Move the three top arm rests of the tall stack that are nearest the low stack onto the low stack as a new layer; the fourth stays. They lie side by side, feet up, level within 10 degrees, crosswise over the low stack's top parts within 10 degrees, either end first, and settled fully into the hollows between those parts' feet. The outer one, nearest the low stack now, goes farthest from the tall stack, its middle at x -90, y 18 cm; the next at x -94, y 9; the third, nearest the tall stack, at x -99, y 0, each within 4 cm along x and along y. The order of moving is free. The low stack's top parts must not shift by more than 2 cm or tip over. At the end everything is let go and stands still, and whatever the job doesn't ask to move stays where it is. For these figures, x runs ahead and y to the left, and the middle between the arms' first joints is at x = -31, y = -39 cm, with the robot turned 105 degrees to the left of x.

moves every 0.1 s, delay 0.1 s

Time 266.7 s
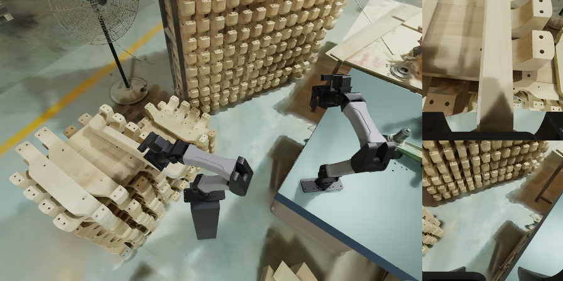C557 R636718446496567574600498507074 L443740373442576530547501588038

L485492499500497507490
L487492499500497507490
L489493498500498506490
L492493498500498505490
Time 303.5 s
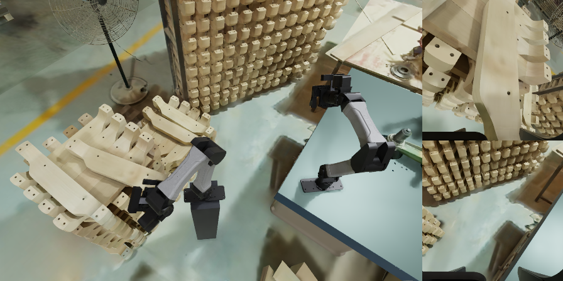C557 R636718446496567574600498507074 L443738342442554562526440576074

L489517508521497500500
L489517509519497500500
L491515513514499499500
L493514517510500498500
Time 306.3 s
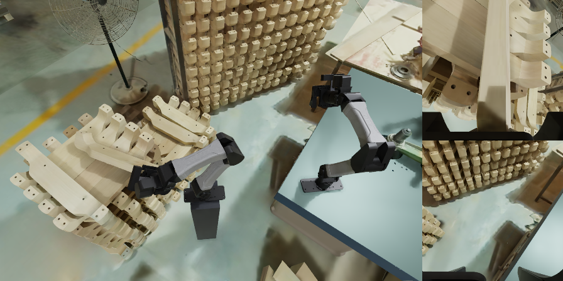C557 R636718446496567574600498507074 L441738359443562554527452584040

L492491516486500509490
L490490515485500511490
L488492514485500511490
L488493514484500510490
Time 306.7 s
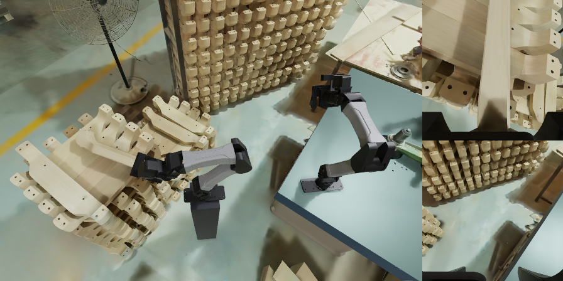C557 R636718446496567574600498507074 L442737362442570541529470591039

L486496512485500509490
L485499510486500509490
L486500507490499508490
L485502506490499507490
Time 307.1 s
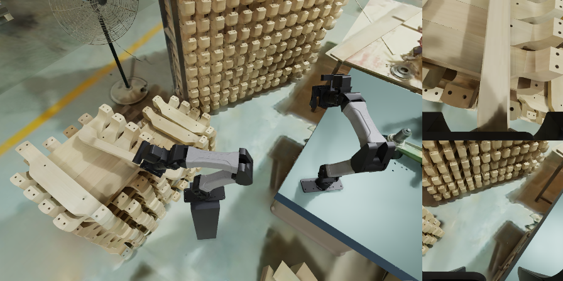C557 R636718446496567574600498507074 L442736365439573531533488594039

L484504506489498507490
L484505505489498507490
L484505504493497506490
L484505503498497505490
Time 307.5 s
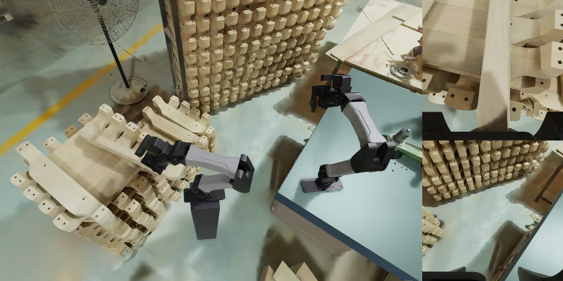C557 R636718446496567574600498507074 L441736367436574523536502593039

L485505502500496504490
L485505503501496504490
L485505503501496504490
L485505503501496504490
L485505503500496504490
L485505503500496504490
L485505503501496503490
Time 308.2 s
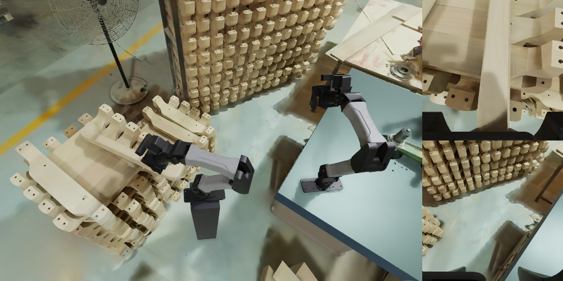C557 R636718446496567574600498507074 L441736367436574522536503593039

L485505503501496503490
L485505503501496503490
L485505503501497503490
L485505503501496503490
L485505503501497503524
L485505503501497503524
L485505503501497503523
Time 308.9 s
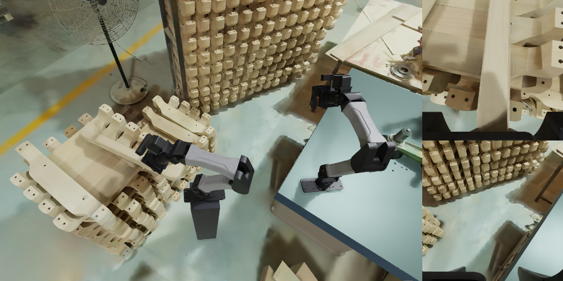C557 R636718446496567574600498507074 L441736367436574522536504593048

L489504502501497503505
L493502500500497503500
L497500498500497503500
L499500498
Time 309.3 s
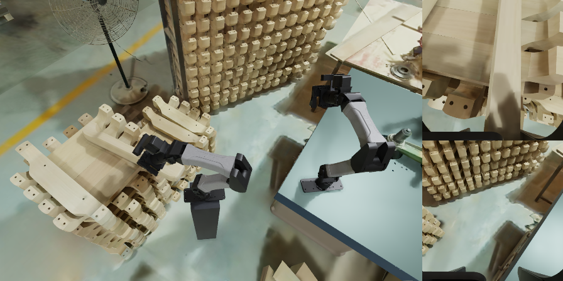C557 R636718446496567574600498507074 L437738368435573521534503594062

hold
L489496505501501500500
L476491511502503499500
L475490512502503499500
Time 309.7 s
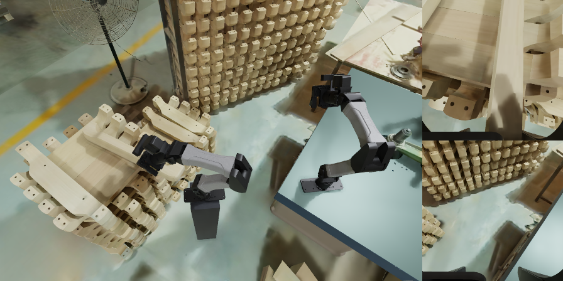C557 R636718446496567574600498507074 L437738368434572520533503594062

L466487517503504501500
L461486518504503503500
L462485517504503504500
L457486518503503504500
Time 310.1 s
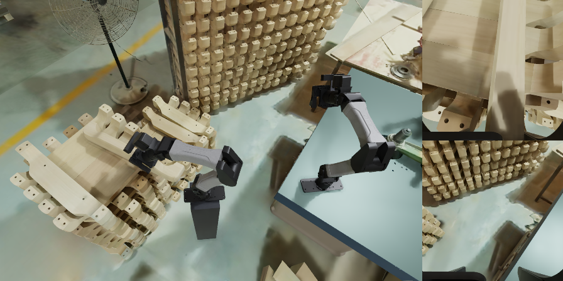C557 R636718446496567574600498507074 L428739372438575521534502594062

L455486518503502504500
L457487517503502504500
L455487517502501505500
L453487517502501505500
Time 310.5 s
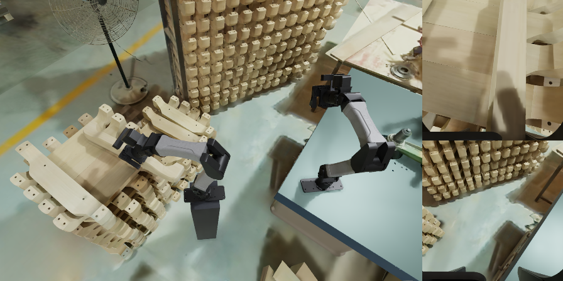C557 R636718446496567574600498507074 L417739377439575523536500593063

L461487513502501505500
L465488510501500505500
L469489509501500505500
L472488507501500505500
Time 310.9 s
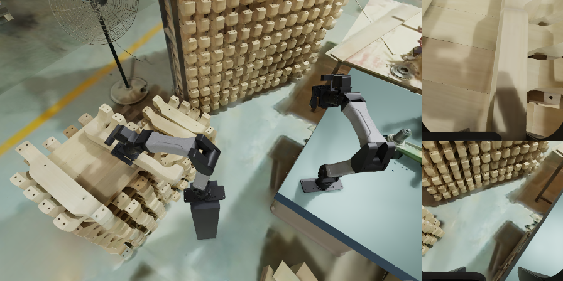C557 R636718446496567574600498507074 L409738381439575525537499593063

L478489504501499505500
L484489501500499505460
L485490500500499504460
L485491498500498504460
